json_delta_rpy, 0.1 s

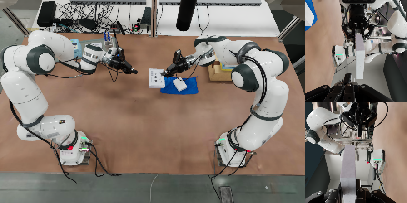R 369 -52 278, -50 87 1, 4 3 -100, 25. L 401 122 260, -45 -89 -1, -1 -1 100, 0. Camera -204 25 1159, 40 -2 -91, 1 -100 2

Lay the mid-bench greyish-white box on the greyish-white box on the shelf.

{"right": {"position": {"x": -0.6, "y": 2.6, "z": 0.0}, "rotation": {"roll": -0.1, "pitch": 0.0, "yaw": 0.5}, "grip": 0.00}}
